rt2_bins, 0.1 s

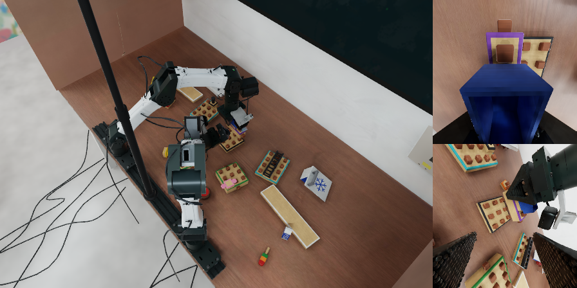R 313 -6 107, 79 12 -60, 59 -42 69, 91. L 431 44 74, 2 -1 -100, -100 10 -2, 32. Camera -168 -549 1070, 38 44 -81, 76 -65 0

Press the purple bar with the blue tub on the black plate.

0 128 128 128 128 128 128 0 129 127 127 128 128 127 255
